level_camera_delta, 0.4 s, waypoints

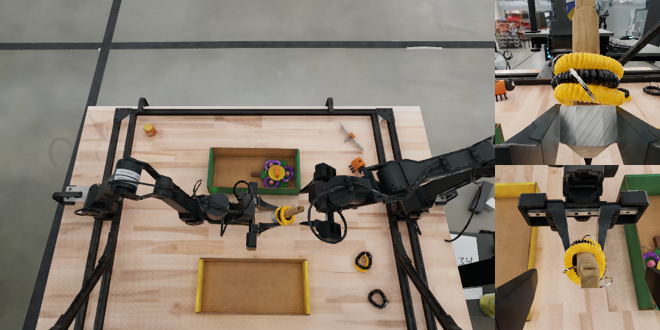R 135 833 253, -70 72 2, 3 0 100, 79. L 76 927 254, 100 4 -3, -3 0 -100, 36. Camera 1047, -1 91 41, 100 1 0

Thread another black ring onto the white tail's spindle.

R516476500500500500501 L500500500500500500464
